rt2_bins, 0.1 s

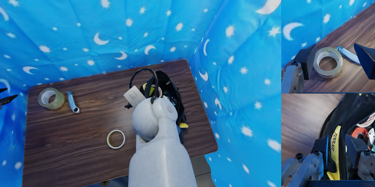R 597 -274 183, 31 6 -95, 69 -70 18, 28. L 590 272 267, 72 -31 -62, -39 -92 0, 60. Camera 454 -267 758, 34 3 -94, 9 -100 0

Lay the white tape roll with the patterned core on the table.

0 138 116 122 133 122 115 181 128 128 128 128 128 128 100
